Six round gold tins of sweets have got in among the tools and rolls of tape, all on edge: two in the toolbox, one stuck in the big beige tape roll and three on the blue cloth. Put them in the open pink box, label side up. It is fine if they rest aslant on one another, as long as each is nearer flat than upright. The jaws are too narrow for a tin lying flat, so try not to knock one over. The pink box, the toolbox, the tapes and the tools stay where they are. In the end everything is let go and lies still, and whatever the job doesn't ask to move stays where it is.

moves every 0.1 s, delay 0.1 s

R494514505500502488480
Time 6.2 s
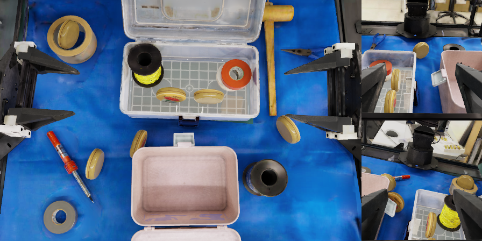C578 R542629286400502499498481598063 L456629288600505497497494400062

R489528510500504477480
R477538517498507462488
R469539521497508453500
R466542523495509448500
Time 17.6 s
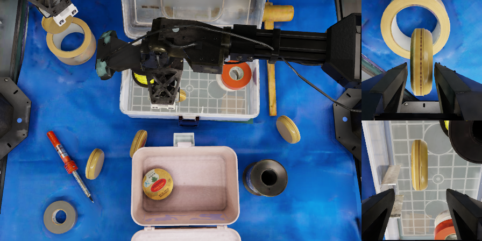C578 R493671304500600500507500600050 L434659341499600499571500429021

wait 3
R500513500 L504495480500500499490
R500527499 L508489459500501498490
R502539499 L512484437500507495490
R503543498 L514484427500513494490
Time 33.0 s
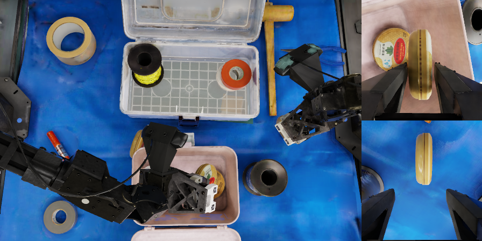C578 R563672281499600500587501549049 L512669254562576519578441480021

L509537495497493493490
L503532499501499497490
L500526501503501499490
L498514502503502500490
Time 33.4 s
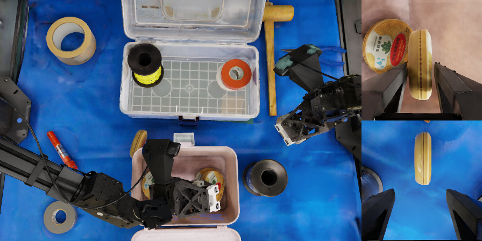C578 R563672281500600500588500548049 L515681251566572521574433495021

L498506502503502500490
L497502502503502500490
L497501502502502501490
L497501502502502501536
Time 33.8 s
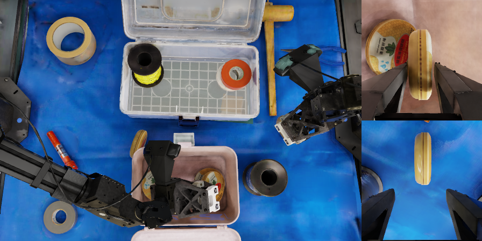C578 R563672281500600500588500548049 L516683251567571522574433494021

L497501502502502501536
L498500503502501500528
L499499501501501500508
hold
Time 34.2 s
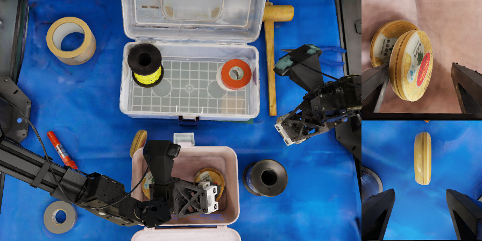C578 R563672281500600500588500548049 L515684251566571522574434492054

L500498501
L500497500
L500497500
L501496500
L501497501
L501497500
L501497500
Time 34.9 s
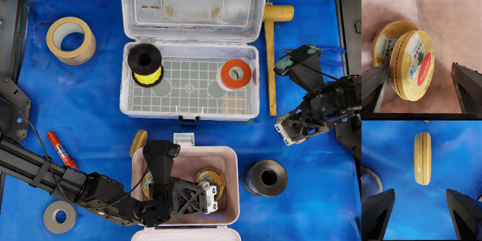C578 R563672281500600500588500548049 L515684251566572522574434491054

hold
hold
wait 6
R500513502 L497488501
R500527503 L494474500
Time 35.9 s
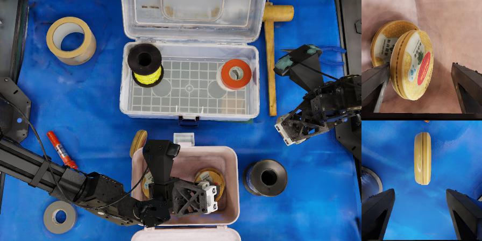C578 R563673281500600500588500548049 L514684251566572521574434491055

R500535503 L490457509497500504500
R500536502 L486447517493501509500
R500530501 L479448525486501515491
R500524500 L475453532481500519491
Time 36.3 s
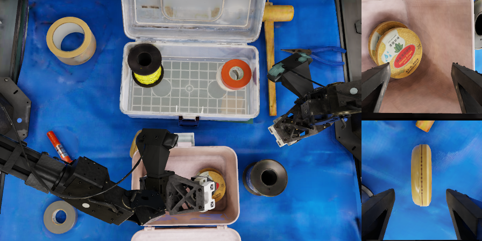C578 R563684282500600500588500547049 L510669254561577517579439490053

R501513501 L465466535476501524494
R501506501 L457476534473503527500
R501502500 L453491535473509529500
L452503537474515528500
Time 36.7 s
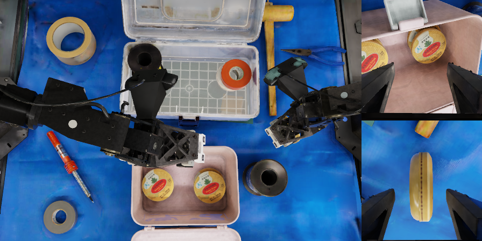C578 R563689282500600500588500547049 L497657268535593493593465496046

R501500500500500500486 L455521533475519524500
R501500500500500500486 L456537529476521521500
R501501500500500500460 L463548518481516517500
R500501500500500500464 L470551511486510513500
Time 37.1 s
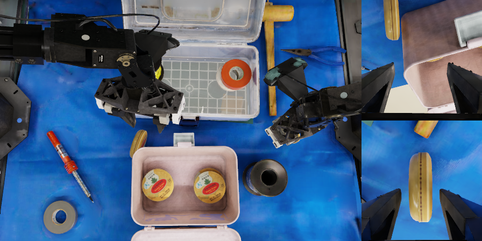C578 R563689282500600500588500547029 L482662281504593463596486476046

R500495500500500500479 L482535502492504509500
R500489500500500500481 L491520499496500506500
R499476500500500500481 L497512499498499504500
R495464499500500501481 L498511498498499503500
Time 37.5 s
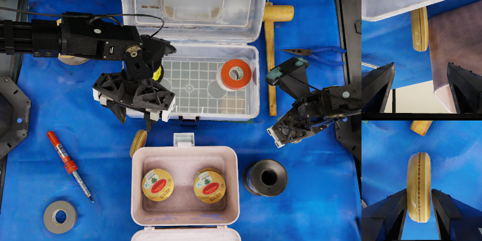C578 R564687282502600500588499547021 L476670283495590456595490470046

R492458498499487502490 L498510499498498503500
R491456498499474502490 L497510499498498504500
R489459497500470502490 L498507500499498503500
R488461496500473502490 L499505500
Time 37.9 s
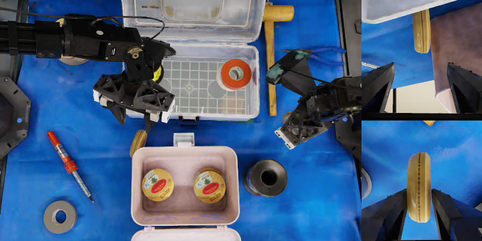C578 R564674282502600499576499565021 L476672282494589455595492470046

R490474497500484502490 L499503500
R493486498500493502490
R495493498
R495494498
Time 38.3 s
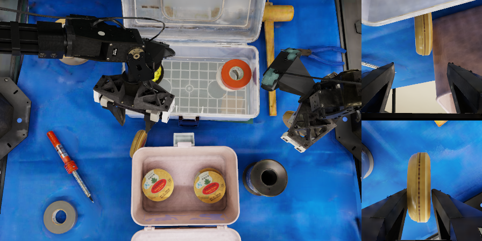C578 R562668282502600500564499577021 L476673282493589454595493471046

R494494498
R495494498
R496496498
R498497499
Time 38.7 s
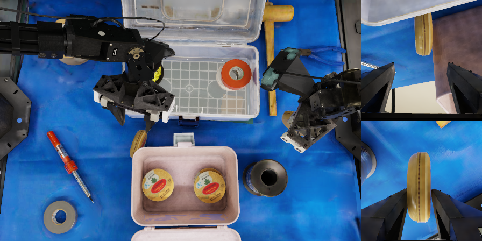C578 R562667281501600500563500577021 L476673282493589454596493471046

R499499500
hold
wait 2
R483490492500492502490 L500512495
R466480485501484505490 L501525489500498500500
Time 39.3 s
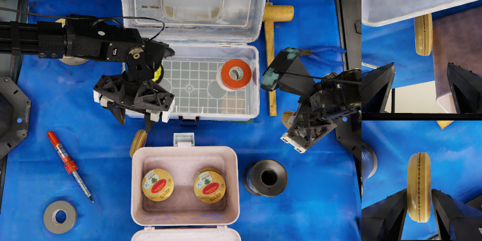C578 R560666281499600500562501579021 L476673282493589454596493472046

R451472477503471509490 L501532485
R445470474505461512490 L499533482
R444473474508454514490 L499526483
R444476474510452515490 L499521486
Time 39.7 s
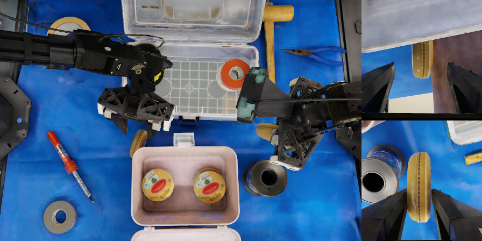C578 R544657274488599502526501597021 L476684279495589454597493475046

R445484474514451516490 L499511491
R445490474516451516490 L499505494
R445500474519451516490 L500501497
R445508475521452516490 L499501497
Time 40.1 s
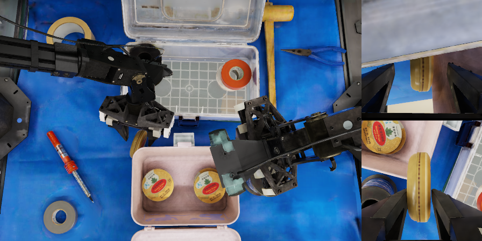C578 R525652266467594506464482592021 L476687277495589454597493475046

R445516475524454515490 L499500497500502500489
R445521474525455515490 L499501497500502500489
R445531474525460514490 L499501497500501500460
R446539476524464513490 L500501498500501500464
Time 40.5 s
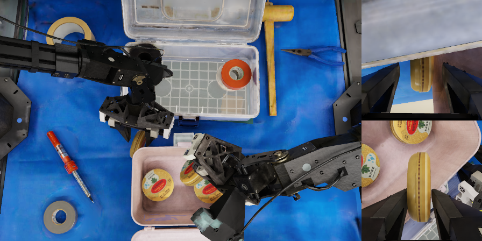C578 R506660258448585509427451548021 L475688276494589454596493475029

R456541483517476509490 L500495502500500500480
R466541489510486506490 L500489505500500500481
R478530495504494504490 L503472512500499499481
R486520499500498503490 L507456518
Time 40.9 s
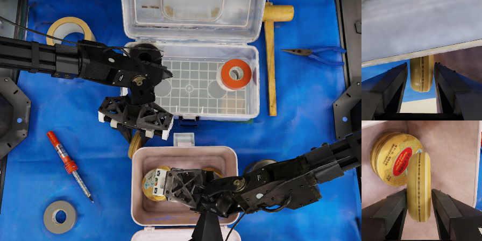C578 R491676253439578509423438513021 L474687276492588454596495473021

R492507501 L513443518501493497490
R494499502 L515438514501490498490
R498499504 L512456508501493498490
R499498503 L508475505500496497490
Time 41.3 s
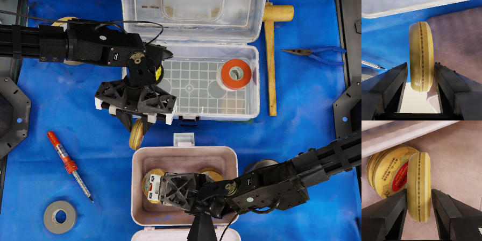C578 R488679251437577508424436510021 L477671280495588454598495480021

R499499505499503500536 L505488504500498497490
R499498504499502500536 L504490504500498498490
R499498504499502500529 L505490503501498497490
R499497502499501501509 L505490504501498497490
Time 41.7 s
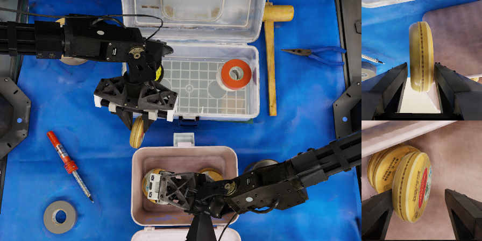C578 R488680252437577509424436511051 L478669281495588453598495481021

R499497501 L503493503
R500498500 L502496502
R500497500 L502498501
R501497500
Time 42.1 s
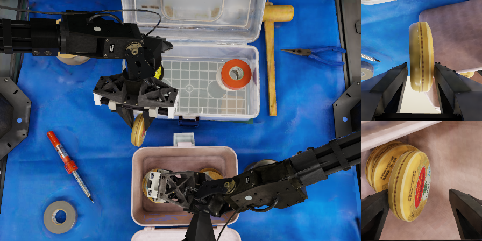C578 R488680252437577509424436513055 L478667281498589454598493482021

hold
R500498501
R500498500
hold
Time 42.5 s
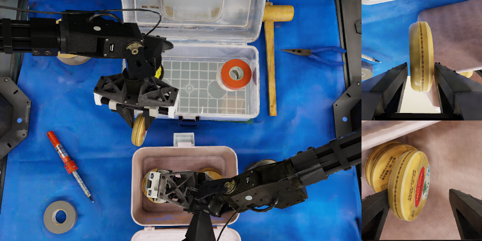C578 R488679252437577509424436512055 L479667281498589454598493482021

hold
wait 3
R506488500
R512477499
R527459500
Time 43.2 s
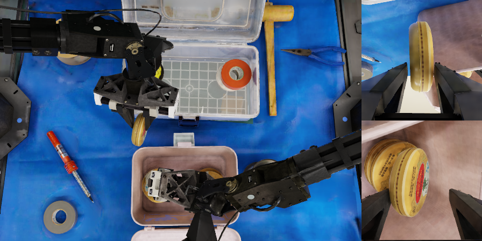C578 R489677253436577509424436513055 L479667281498589454598493482021

R540448499
R557452498 L513482502503498496490
R568463501 L526465505506495493490
R576480503 L541456490513491485490
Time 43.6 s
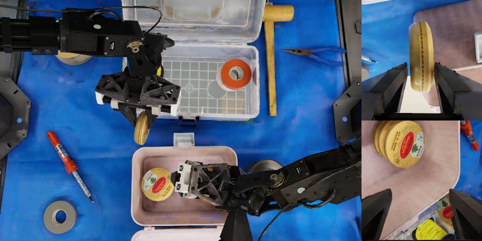C578 R504659254435576509425435514055 L482664282501590456598491485021

R580491503 L550457472518488479490
R581502503 L553472452520487472490
R581508504502499498500 L552487443521488468490
R570513504503498497500 L546506444522491467490
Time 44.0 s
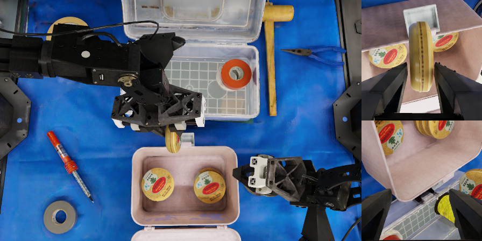C578 R532654256435576508426435516055 L498652273530593478595469499021

R559514504503498497500 L538520445522494469490
R534512502503499498500 L530538454520498475490
R515510501503499498500 L524550461519500479490
R503508500504499498500 L514556474515502487490
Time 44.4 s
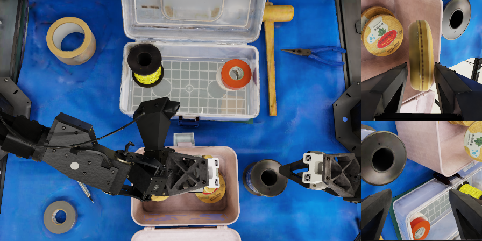C578 R550655257436576506425435516055 L511658254563578504578437502021

R500508500504499498500 L508556484512504492490
R500508499504499498500 L504547493508504497490
R500508498503499498500 L500537498506504500490
R500507498503500498500 L498523499505504501490
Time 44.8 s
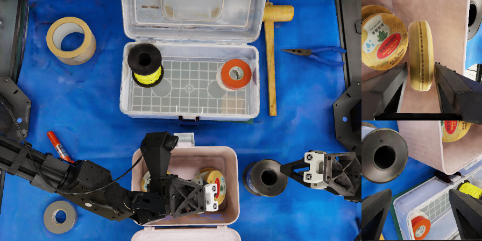C578 R550656257436576507425436515055 L515673249571570511570429497021

R500504498 L497515500504503501490
R500502498 L497510499503502501490
L497508500503502502490
L496508499503502502536
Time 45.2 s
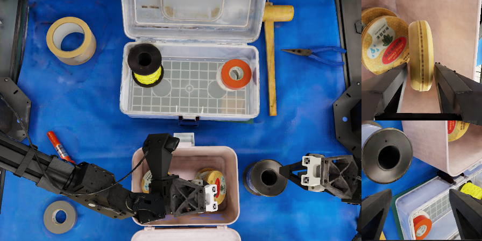C578 R551657257437577509424436513055 L516676249572569511570428495021

L496508499503502502536
L497507499502502501529
L498505500501501501508
L499502501
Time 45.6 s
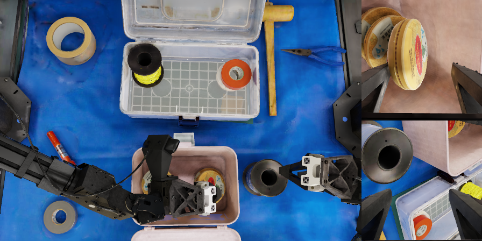C578 R551657257437577509424437513055 L515678249571570511570429493055

hold
hold
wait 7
L501488499
L501477499
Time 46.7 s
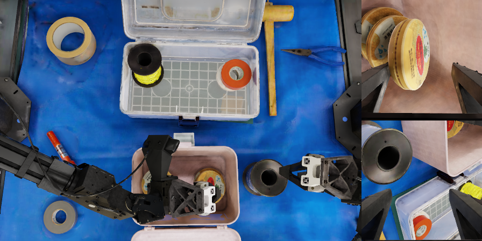C578 R550657257437577509424436513055 L514678249570570511571430492055

L513462500
L524451501499499497500
L501450503498499497500
L472454507497498497500
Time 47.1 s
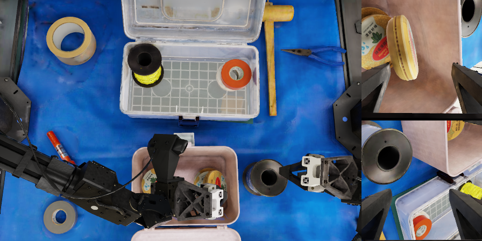C578 R550657257437577509424436513055 L517670249569571511572432489055

L446458505498499497500
L433464503
L426473501
L425480505
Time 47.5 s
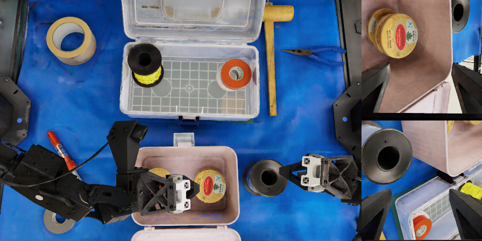C578 R550657257437577509424436513055 L499657252570570511571430492055

L436496509
L447510510
L470511507
L487506503
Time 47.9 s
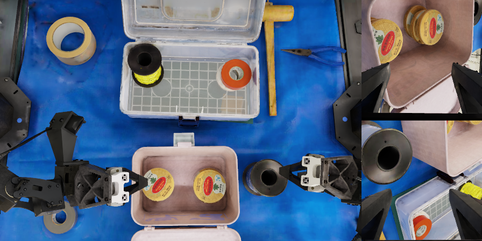C578 R550657257437577509424436513055 L478655254571570511570429492055

L498503501
L500503500
L500502500
L500502499
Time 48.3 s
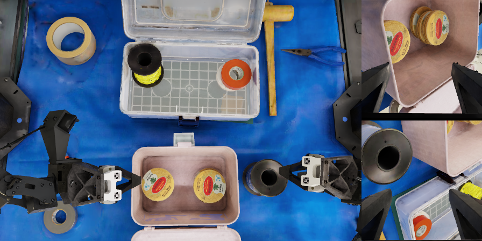C578 R550657257437577509424436513055 L476656255571569511570429491055

L500502499
hold
hold
hold
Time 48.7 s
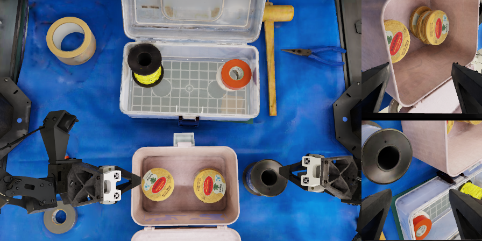C578 R550657257437577509424436513055 L476656255571569511570429492055

hold
hold
hold
hold
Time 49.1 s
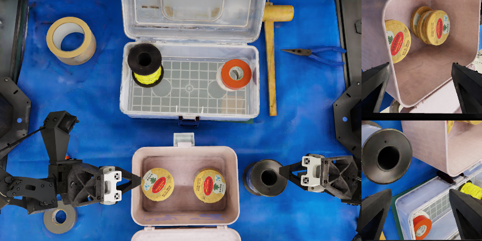C578 R550657257437577509424436513055 L476656255571569511570429491055

hold
hold
hold
hold
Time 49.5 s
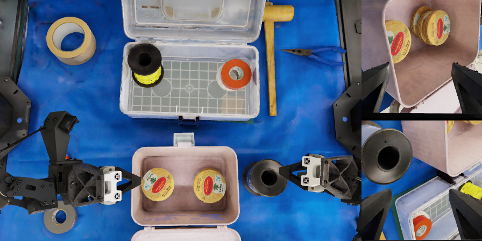C578 R550657257437577509424436513055 L476656255571569511570429491055

hold
hold
hold
hold
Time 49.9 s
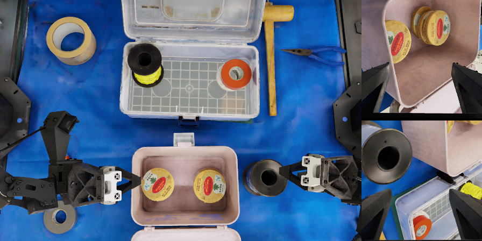C578 R550657257437577509424436513055 L476656255571569511570429491055

hold
hold
hold
hold
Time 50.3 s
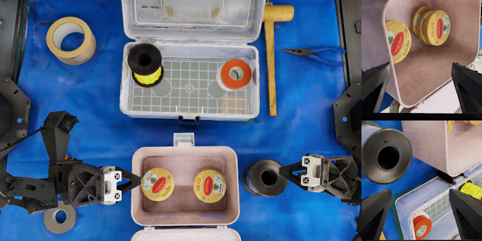C578 R550657257437577509424436513055 L476656255571569511570429491055

done
